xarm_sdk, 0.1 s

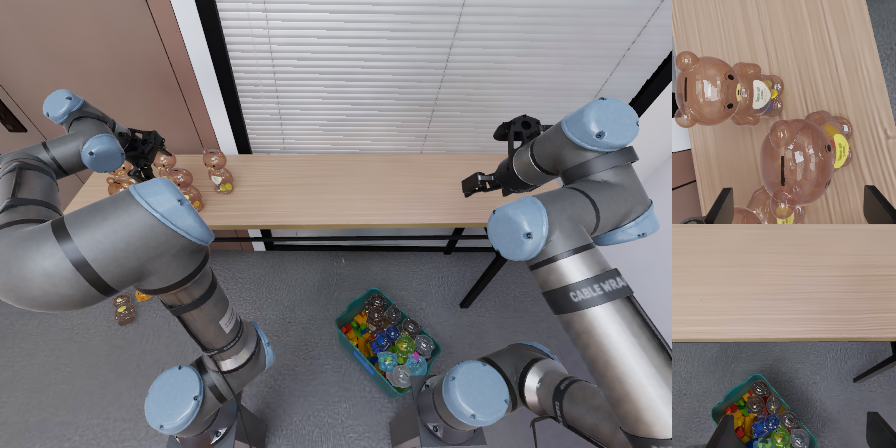R 371 -371 1072, 48 1 -88, 1 -100 0, 88. L 616 501 944, 40 -20 -89, -88 18 -44, 88. Camera -127 -4 1559, 64 -3 -77, -2 -100 2
right.set_servo_cartesian([371.5, -370.6, 1072.2, -179.8, -28.5, 0.7])
right.set_gripper_position(850)
left.set_servo_cartesian([616.4, 501.1, 944.2, -153.8, -5.9, -104.7])
left.set_gripper_position(850)

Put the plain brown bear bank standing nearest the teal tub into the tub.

left.set_servo_cartesian([633.0, 490.9, 904.2, -153.8, -5.9, -105.2])
